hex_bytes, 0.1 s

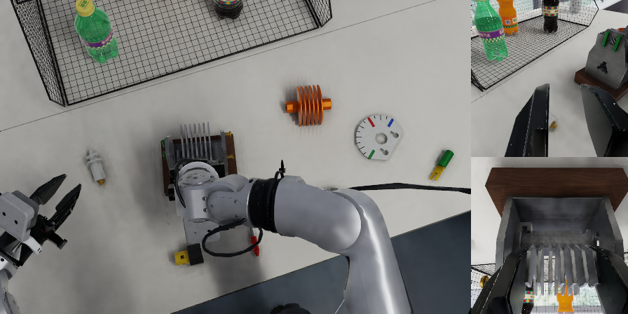R -58 831 255, -6 87 48, -99 0 -11, 46. L -247 790 217, 53 20 83, 84 0 -54, 24. Camera 917, 0 95 31, 100 0 0

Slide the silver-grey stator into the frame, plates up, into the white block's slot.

8138078047F48127F6EC4800800800800800800B47
